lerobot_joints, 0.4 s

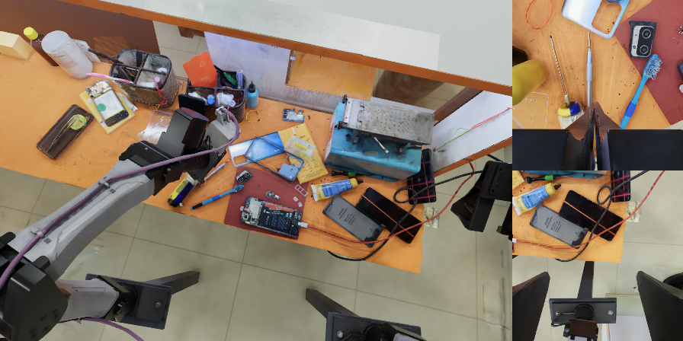R joints -12 84 111 -86 -6 -9, 275 -356 326, 51 0 -86, -1 -100 0, 87. L joints -22 97 68 -31 8 14, 351 151 91, 39 -31 -86, -62 -78 0, 0. Camera 154 1 774, 28 4 -96, 15 -99 0
{"right_j1.pos": -11.5, "right_j2.pos": 84.3, "right_j3.pos": 111.0, "right_j4.pos": -86.4, "right_j5.pos": -5.7, "right_j6.pos": -9.4, "right_grip.pos": 100, "left_j1.pos": -22.2, "left_j2.pos": 97.3, "left_j3.pos": 67.5, "left_j4.pos": -31.0, "left_j5.pos": 7.9, "left_j6.pos": 14.1, "left_grip.pos": 0}

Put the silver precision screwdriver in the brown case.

{"right_j1.pos": -11.5, "right_j2.pos": 84.3, "right_j3.pos": 111.0, "right_j4.pos": -86.4, "right_j5.pos": -5.7, "right_j6.pos": -9.4, "right_grip.pos": 100, "left_j1.pos": -21.6, "left_j2.pos": 98.4, "left_j3.pos": 64.3, "left_j4.pos": -22.0, "left_j5.pos": 8.3, "left_j6.pos": 15.2, "left_grip.pos": 24}
